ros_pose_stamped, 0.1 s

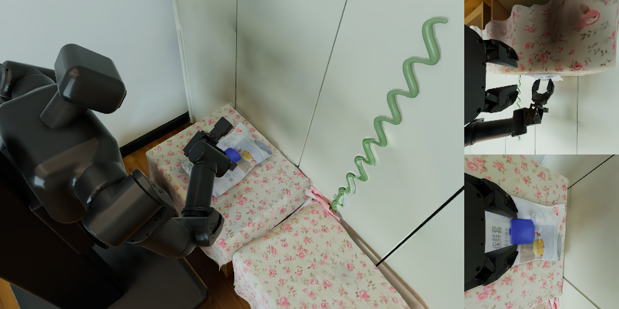R 454 26 29, 53 2 -85, 4 -100 1, 69. L 166 57 13, 94 -33 0, 0 0 100, 47. Camera -26 -575 1174, 37 43 -82, 76 -65 0
right_pose: {position: {x: 0.4544, y: 0.0256, z: 0.0285}, orientation: {x: -0.961, y: -0.020, z: -0.276, w: 0.002}}
right_gripper: {position: 0.0690}
left_pose: {position: {x: 0.1657, y: 0.0570, z: 0.0135}, orientation: {x: 0.578, y: 0.409, z: 0.409, w: 0.575}}
left_gripper: {position: 0.0472}

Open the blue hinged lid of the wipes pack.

right_pose: {position: {x: 0.4287, y: 0.0238, z: 0.0273}, orientation: {x: -0.962, y: -0.002, z: -0.274, w: -0.001}}
right_gripper: {position: 0.0575}
left_pose: {position: {x: 0.1655, y: 0.0571, z: 0.0138}, orientation: {x: 0.578, y: 0.410, z: 0.409, w: 0.575}}
left_gripper: {position: 0.0457}
